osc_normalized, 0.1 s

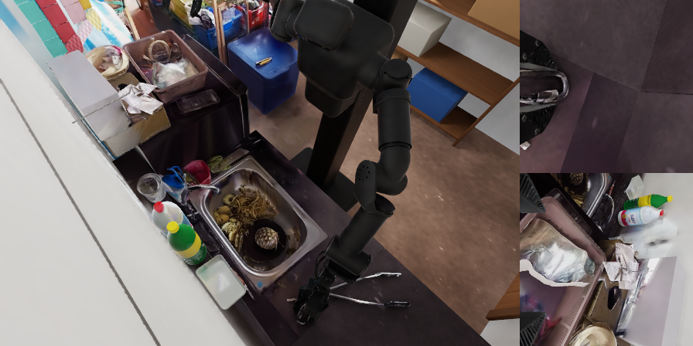R 273 -548 526, 70 40 -59, 51 -86 1, 103. L 573 514 16, 49 17 -85, 32 -95 0, 41. Camera 744 468 1188, -33 -38 -87, -75 66 0

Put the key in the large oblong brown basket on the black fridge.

[0.000, 0.000, 0.000, 0.000, 0.000, 0.000, -1.00, 0.018, 0.009, 0.018, 0.004, -0.010, 0.003, 1.00]
